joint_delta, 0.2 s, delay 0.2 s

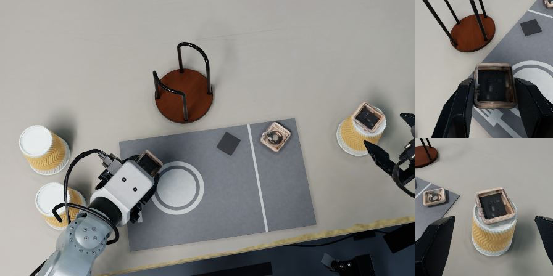R joints -9 -53 -27 -1 23 40 56, 320 -275 113, 77 45 -45, 50 -87 -1, 71. L joints -22 53 -18 -32 -32 45 -13, 310 104 82, 68 -51 -53, -70 -67 -25, 38. Camera 73 32 938, 31 -3 -95, -11 -99 0

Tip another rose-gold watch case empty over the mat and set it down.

R500500500500500500500499 L368578121481960356495462
